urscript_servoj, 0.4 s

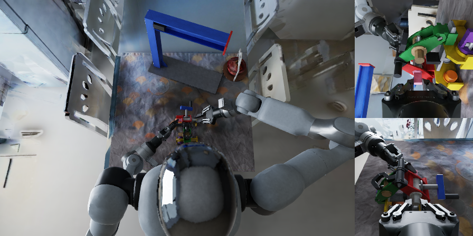R joints 7 32 -74 110 44 -17 -35, 346 -45 110, -2 69 -72, 100 2 -1, 18. L joints -74 74 156 -106 92 -28 -25, 338 43 102, 72 -69 0, -2 -2 -100, 19. Camera -8 28 1217, 31 1 -95, 2 -100 -1
servoj([0.1192, 0.5596, -1.2926, 1.9228, 0.7754, -0.2909, -0.6031]) # right
rq_move(210) # right
servoj([-1.2889, 1.2920, 2.7174, -1.8536, 1.6010, -0.4850, -0.4340]) # left
rq_move(207) # left

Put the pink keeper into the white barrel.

servoj([0.1231, 0.5658, -1.2935, 1.9224, 0.7758, -0.3012, -0.6048]) # right
rq_move(173) # right
servoj([-1.2887, 1.2947, 2.7176, -1.8536, 1.6037, -0.4845, -0.4341]) # left
rq_move(169) # left
